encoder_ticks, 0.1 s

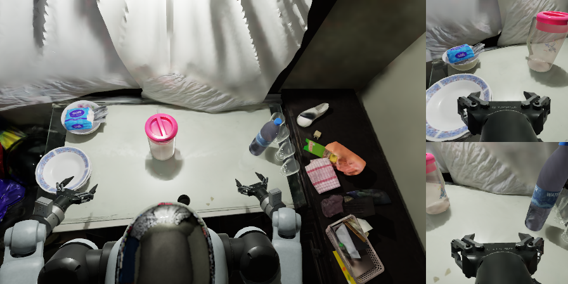R joints -119 69 69 134 23 -35 -34, 316 -336 140, 77 23 -59, 28 -96 -2, 100. L joints 127 -66 -74 -133 -29 30 33, 314 334 142, 77 -28 -58, -35 -94 0, 100. Camera 7 -6 1165, 41 -17 -89, -7 -99 15
694,2828,2832,3573,2309,1651,1657,100,3496,1298,1211,532,1719,2385,2423,100

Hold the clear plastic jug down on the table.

746,2755,2806,3573,2336,1604,1677,92,3476,1396,1223,583,1671,2361,2427,92
